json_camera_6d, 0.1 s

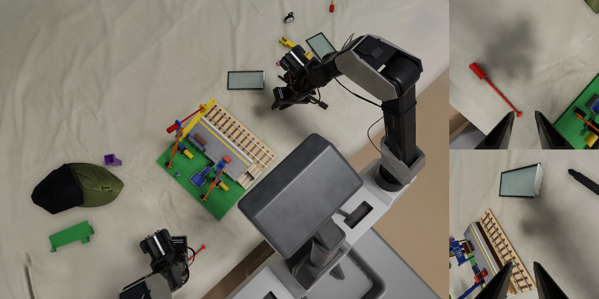R 169 -134 1001, -42 35 84, 89 -5 46, 26. L -118 299 934, 8 3 100, -5 -100 4, 28. Camera 1060, 0 -21 -98
{"right": {"position": [0.169, -0.134, 1.001], "rotation": [-0.208, -0.934, 0.290, 0.886, -0.054, 0.461], "gripper": 0.026}, "left": {"position": [-0.118, 0.299, 0.934], "rotation": [-0.995, 0.054, 0.082, -0.051, -0.998, 0.039], "gripper": 0.028}}

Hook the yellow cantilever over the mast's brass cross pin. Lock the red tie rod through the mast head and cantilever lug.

{"right": {"position": [0.186, -0.155, 1.009], "rotation": [-0.255, -0.952, 0.168, 0.868, -0.149, 0.474], "gripper": 0.026}, "left": {"position": [-0.130, 0.315, 0.937], "rotation": [-0.976, 0.140, 0.164, -0.138, -0.990, 0.025], "gripper": 0.033}}
